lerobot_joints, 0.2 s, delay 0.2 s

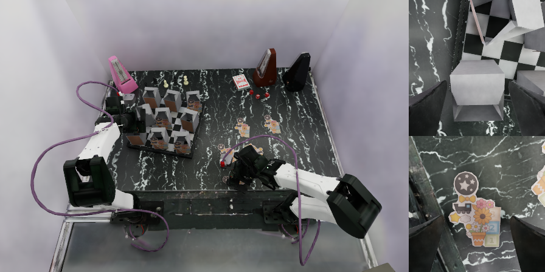R joints 46 67 25 -15 -15 -22, 149 -109 25, 18 55 -81, 95 -30 1, 88. L joints 6 84 58 -27 4 6, 355 336 109, 59 0 -81, -1 -100 -1, 82. Camera -157 -3 956, 48 3 -88, 0 -100 -3
{"right_j1.pos": 45.8, "right_j2.pos": 67.1, "right_j3.pos": 24.9, "right_j4.pos": -14.6, "right_j5.pos": -15.5, "right_j6.pos": -22.4, "right_grip.pos": 99, "left_j1.pos": 6.4, "left_j2.pos": 84.5, "left_j3.pos": 57.6, "left_j4.pos": -26.8, "left_j5.pos": 3.6, "left_j6.pos": 5.8, "left_grip.pos": 93}

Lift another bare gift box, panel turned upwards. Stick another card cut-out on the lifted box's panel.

{"right_j1.pos": 46.3, "right_j2.pos": 69.5, "right_j3.pos": 25.1, "right_j4.pos": -15.6, "right_j5.pos": -15.2, "right_j6.pos": -22.0, "right_grip.pos": 100, "left_j1.pos": 6.2, "left_j2.pos": 86.2, "left_j3.pos": 57.4, "left_j4.pos": -26.7, "left_j5.pos": 3.1, "left_j6.pos": 5.4, "left_grip.pos": 84}
